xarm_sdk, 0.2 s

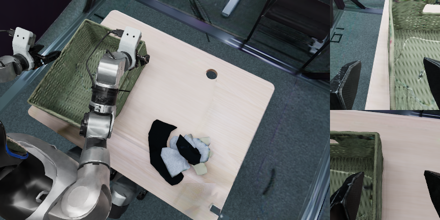R 432 31 164, 71 9 -70, 12 -99 0, 64. L 298 300 166, 83 9 -55, 11 -99 1, 63. Camera 123 -249 762, 28 16 -94, 49 -87 0
right.set_servo_cartesian([431.8, 30.7, 163.8, -179.8, -45.8, 7.0])
right.set_gripper_position(659)
left.set_servo_cartesian([297.5, 300.4, 166.5, 179.3, -56.5, 6.6])
left.set_gripper_position(654)

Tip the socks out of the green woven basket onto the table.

finish()
